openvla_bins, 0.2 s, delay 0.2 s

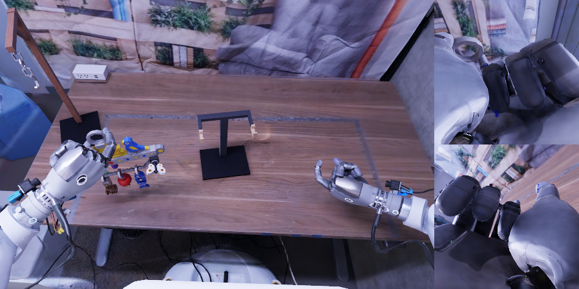R 327 50 819, -15 -79 59, 99 -9 13, 38, tips -52 -140 241, -48 -186 240, -19 -135 143, 4 -133 146, 21 -137 140. L -291 -17 665, -28 -79 55, 80 -51 -32, 44, tips -84 140 217, -85 197 218, -35 141 113, -14 141 110, 7 145 107. Camera 881, 0 -58 -81

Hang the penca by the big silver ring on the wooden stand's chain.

128 128 128 128 128 128 109 128 128 128 128 128 128 128 128 128 128 128 128 128 128 128 112 123 133 127 126 126 0 128 128 128 128 128 128 128 128 128 128 128 128 128 128 128
